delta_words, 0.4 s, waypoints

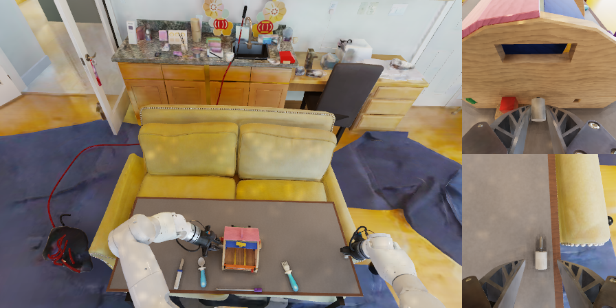R 619 1200 432, 1 96 27, 100 0 -5, 36. L -21 1199 464, 72 70 -3, -4 1 -100, 15. Camera 1451, 2 74 67, 100 -3 0

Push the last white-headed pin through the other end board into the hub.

R right 2 down 29 away 3 tipnear 1 close 1 L right 0 tipaway 0 close 15
